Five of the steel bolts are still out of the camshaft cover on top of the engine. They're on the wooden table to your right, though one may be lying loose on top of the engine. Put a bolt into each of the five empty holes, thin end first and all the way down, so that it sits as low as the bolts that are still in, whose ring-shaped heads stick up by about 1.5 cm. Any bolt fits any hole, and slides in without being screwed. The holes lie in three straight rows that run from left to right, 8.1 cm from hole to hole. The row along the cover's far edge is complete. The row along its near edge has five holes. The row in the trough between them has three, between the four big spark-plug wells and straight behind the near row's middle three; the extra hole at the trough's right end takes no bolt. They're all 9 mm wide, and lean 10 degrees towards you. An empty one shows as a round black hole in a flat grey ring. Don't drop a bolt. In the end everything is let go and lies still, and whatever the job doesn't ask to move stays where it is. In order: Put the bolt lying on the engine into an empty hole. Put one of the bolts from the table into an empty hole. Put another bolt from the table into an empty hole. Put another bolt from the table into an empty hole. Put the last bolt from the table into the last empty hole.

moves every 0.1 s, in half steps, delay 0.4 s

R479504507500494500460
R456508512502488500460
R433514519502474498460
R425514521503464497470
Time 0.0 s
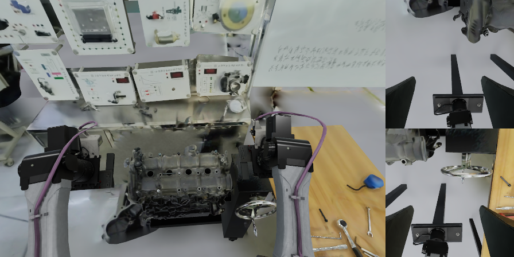C545 R554643343499588547600498505087 L426643334497588547600500507087

R421514524505458497478
R419516524505452495493
R417518524503450495500
R415520523503448495500
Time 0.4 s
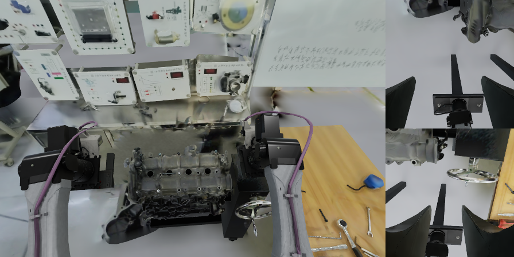C545 R546645345495588547599498515032 L426643334497588547600500507087

R415520523503446497500
R413520521503444497500
R413520521503444497500
R411520522503444497500
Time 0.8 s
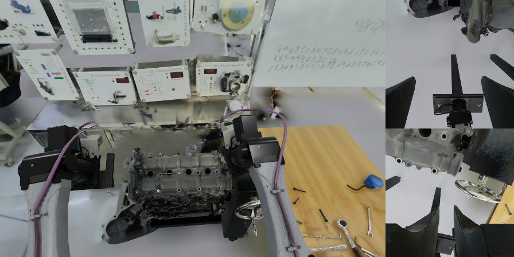C545 R533648349486587547592494538018 L426643334497588547600500507087

R409516524506444499500
R408512527508442500500
R408504528511442502500
R406500529513442501500
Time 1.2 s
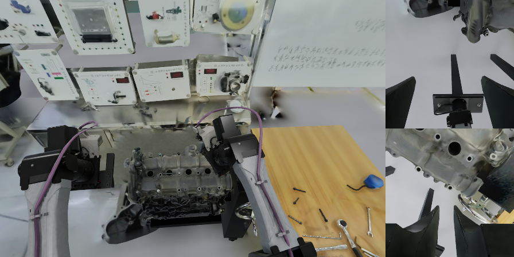C545 R522651352477587543580492559018 L426643334497588547600500507087

R406500529513442503500
R404502529511440504500
R406506529511440504500
R406508527511440504500
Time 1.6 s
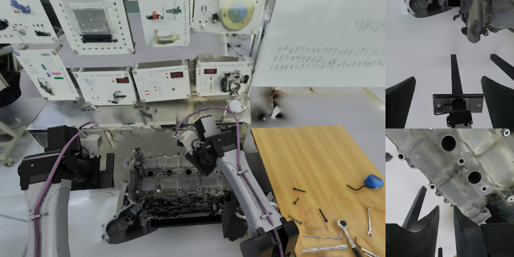C545 R507658356468589533558491581018 L426643334497588547600500507087

R413512521509442504500
R422512519509448504500
R436508514507456505500
R451508511507464505500
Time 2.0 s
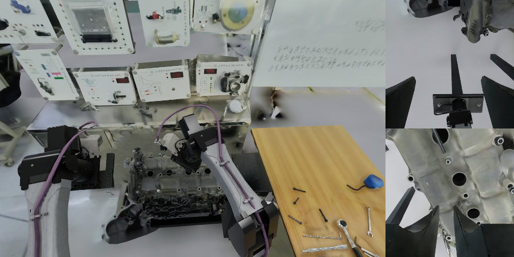C545 R494662361461588525533488594018 L426643334497588547600500507087

R461508509508472507500
R467508507506478507500
R471508506504482507500
R474516502501484504500
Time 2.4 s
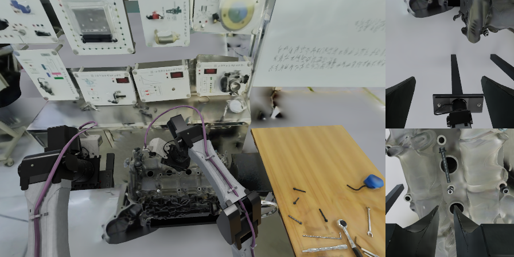C545 R484667364457589517511487599018 L426643334497588547600500507087

R474518502501484504500
R475520499499484504500
R475522499499486504500
R477522497497488503500
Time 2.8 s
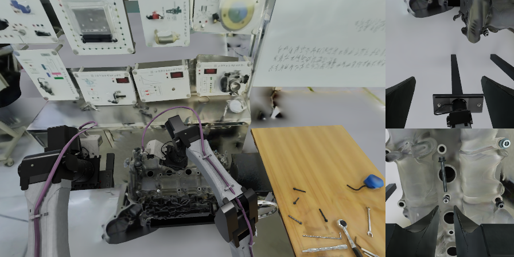C545 R482669366455588515502484599018 L426643334497588547600500507087

R480516494497490503500
R482510494497492503500
R484506493497494505500
R484506493497494505500
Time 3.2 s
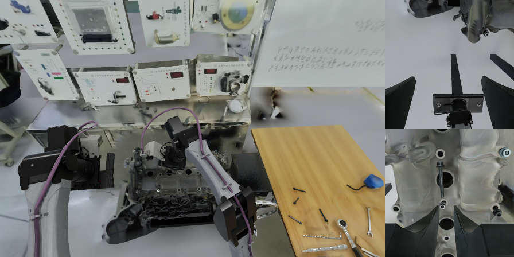C545 R480671367454588515498482598018 L426643334497588547600500507087

R484506493497494505500
R487506495498494502500
R491506498
R496504499
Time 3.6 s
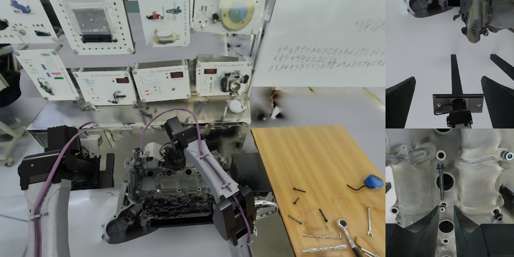C545 R480672367454588513496483598018 L426643334497588547600500507087

hold
hold
hold
R500502500
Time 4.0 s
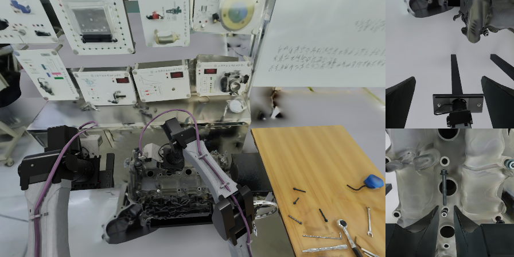C545 R478672366453587511494484598018 L426643334497588547600500507087

R500506498
R499510496502500502500
R499508494
R500500492
R501486494505502503500
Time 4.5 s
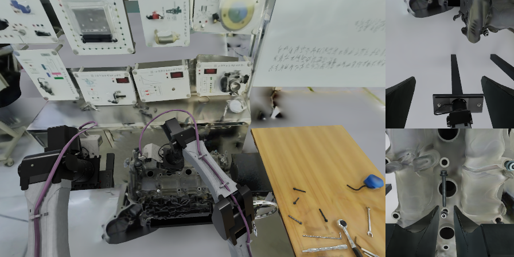C545 R478673366452587511493484598018 L426643334497588547600500507087

R501482496505502505500
R503480497505502505500
R503480497505502505500
R503482497505502503500
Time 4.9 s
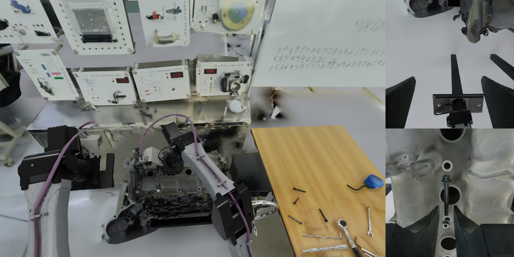C545 R477679366453588510493485599018 L426643334497588547600500507087

R503486497
R504490499
R504494499
R504498499
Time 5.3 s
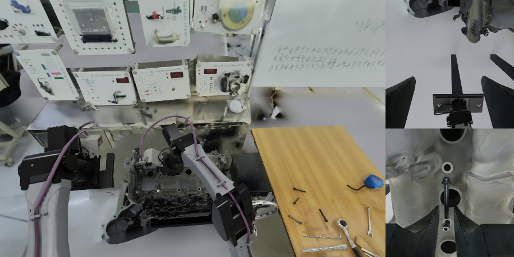C545 R477680366453587510493485599018 L426643334497588547600500507087

R500500500500500500500
hold
R500498500
R502496500
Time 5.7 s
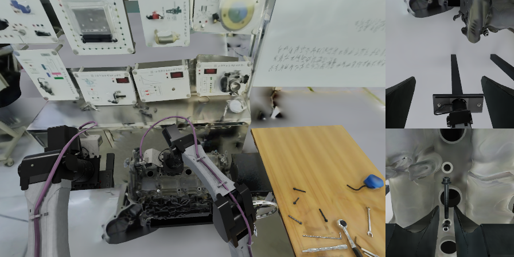C545 R477680366452587511493483598018 L426643334497588547600500507087

R502496500
R502496500500500500481 L500500500500500500467
R502496500500500500481 L500500500500500500467
R502496500500500500494 L500500500500500500481
hold
R502496500
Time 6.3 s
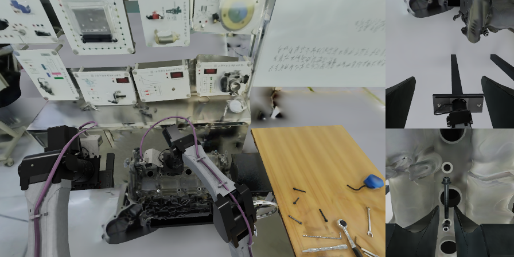C545 R477680366452587512493483598012 L426643334497588547600500507080

R500496500
hold
R500496502
R503476497502502502496
R507456494504504501496
R531440493517510504496
R550428495530514508496
R569426489533518509496
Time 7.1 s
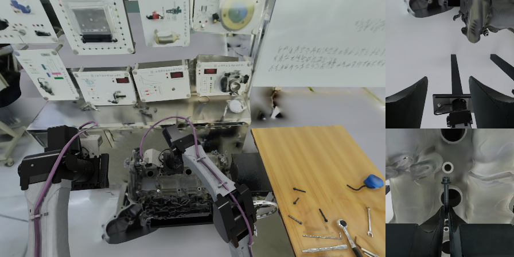C545 R477680366452587511493484598005 L426643334497588547600500507054

R585434487532522507496 L517500504502500498500
R599454493532524505496 L534500507503500495500
R602470490529526504496 L545500510505500495500
R602474490529524502496 L561496515510500490500
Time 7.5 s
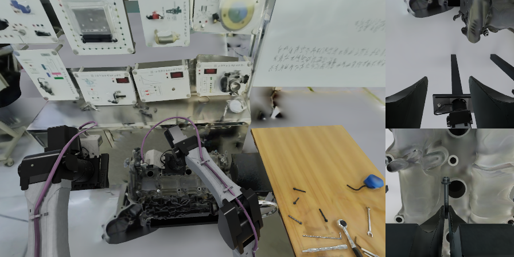C545 R480675363451585516494478597005 L426643334497588547600500507054

R602472488531524503496 L573492517513498485500
R602474490531522503496 L583488512516498480500
R602476488531522503496 L586484510516496478500
R598478489531522501496 L590482509515498474500
